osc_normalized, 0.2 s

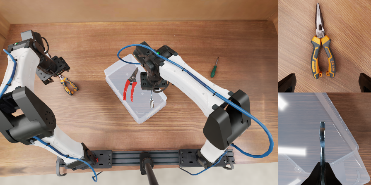R 297 -29 127, -1 4 -100, 0 -100 -4, 5. L 372 391 111, 10 7 -99, 62 -78 1, 77. Camera 62 30 788, 31 -1 -95, -2 -100 0

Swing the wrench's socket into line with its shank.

[-0.002, 0.000, 0.006, -0.002, 0.007, 0.001, 1.00, -0.007, 0.002, 0.001, 0.001, 0.009, 0.000, -0.64]
